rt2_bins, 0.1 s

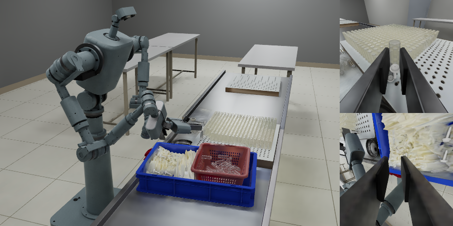R 414 -232 208, 0 57 -82, 0 -82 -57, 18. L 492 130 123, 72 66 -22, 68 -74 0, 14. Camera 973 -1678 889, -32 88 -34, 94 34 0

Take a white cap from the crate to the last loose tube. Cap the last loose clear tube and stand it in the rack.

0 129 128 128 128 128 128 203 127 128 128 128 128 128 255
